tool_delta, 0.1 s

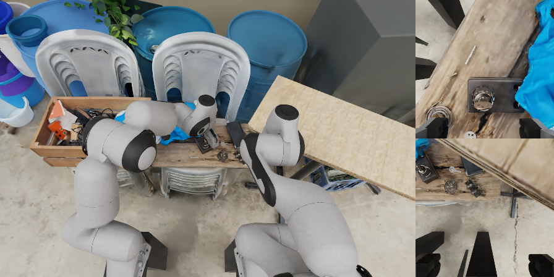R 246 854 421, 1 100 1, 100 -1 -1, 78. L 12 1057 619, 0 100 0, -48 0 88, 64. Camera 1180, 2 87 50, 100 -2 0

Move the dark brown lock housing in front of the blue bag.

L500499524500500501488
